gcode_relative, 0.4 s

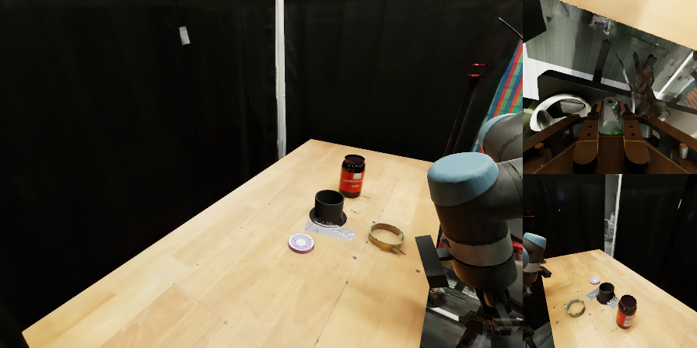R 214 213 37, -41 -16 -90, 37 -93 -1, 19. Camera 339 660 464, 58 -67 -47, -77 -64 -3

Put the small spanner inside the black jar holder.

G91 G1 X105.3 Y-7.5 Z15.7 A3.6 B-8.5 C-5.9 S0.0
